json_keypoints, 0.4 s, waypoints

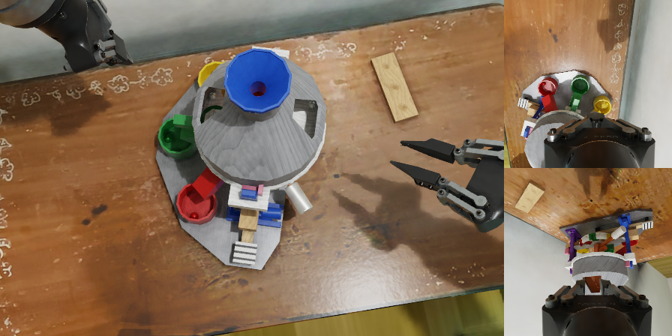R 470 -158 229, 44 75 -50, -86 50 -1, 23. L 577 146 240, 6 -23 -97, 98 22 0, 0. Camera 308 -7 864, 23 2 -97, 0 -100 -2
{"right": {"points": [417.0, -247.6, 288.5, 488.6, -168.7, 229.2, 451.8, -147.2, 228.7]}, "left": {"points": [569.8, 173.1, 356.9, 586.3, 147.7, 240.3, 566.8, 143.3, 240.2]}}

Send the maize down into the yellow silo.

{"right": {"points": [416.6, -254.3, 281.4, 488.0, -174.9, 222.4, 450.1, -153.2, 222.1]}, "left": {"points": [569.6, 172.8, 357.0, 586.2, 147.6, 240.4, 566.7, 143.2, 240.3]}}
